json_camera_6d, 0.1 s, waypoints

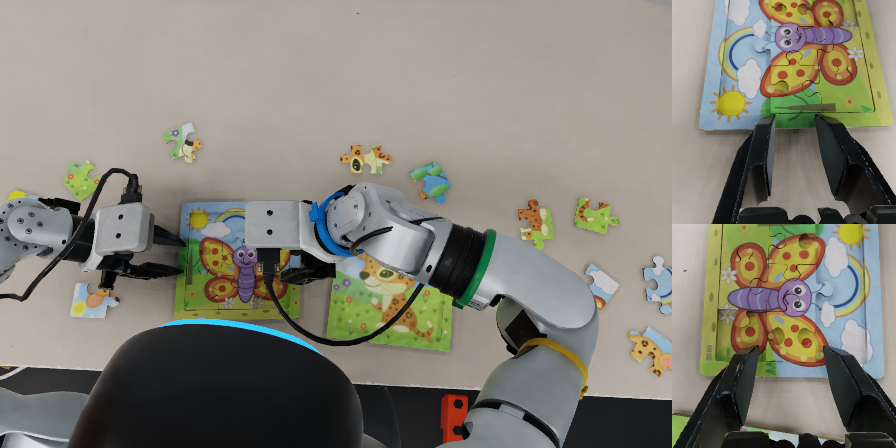R -61 37 673, -57 27 78, -3 -95 31, 49. L -192 39 678, 74 20 64, 1 95 -31, 29. Camera 672, 0 -31 -95
{"right": {"position": [-0.061, 0.037, 0.673], "rotation": [-0.824, -0.156, -0.545, -0.028, -0.949, 0.314], "gripper": 0.049}, "left": {"position": [-0.192, 0.039, 0.678], "rotation": [0.668, -0.239, -0.704, 0.008, 0.949, -0.315], "gripper": 0.029}}

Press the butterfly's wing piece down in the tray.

{"right": {"position": [-0.073, 0.036, 0.672], "rotation": [-0.813, -0.168, -0.558, -0.022, -0.948, 0.317], "gripper": 0.007}, "left": {"position": [-0.196, 0.047, 0.683], "rotation": [0.678, -0.261, -0.688, 0.018, 0.941, -0.339], "gripper": 0.030}}
